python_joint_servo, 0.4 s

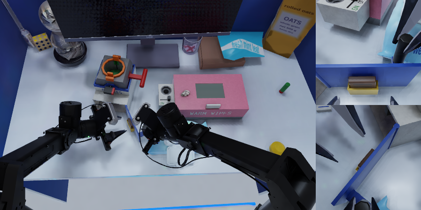R joints 44 98 60 -5 -8 -11, 323 29 80, 40 59 -70, 83 -56 0, 17. L joints -8 97 46 3 49 41, 345 113 65, 30 -82 -49, -94 -34 0, 53. Camera 7 20 851, 46 -5 -89, -6 -100 2
right.servo_j([0.772, 1.711, 1.040, -0.086, -0.148, -0.184])
right.gripper.move(0.017)
left.servo_j([-0.135, 1.690, 0.795, 0.051, 0.847, 0.713])
left.gripper.move(0.053)

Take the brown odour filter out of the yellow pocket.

right.gripper.move(0.002)
left.servo_j([-0.179, 1.734, 0.793, 0.146, 0.796, 0.651])
left.gripper.move(0.054)
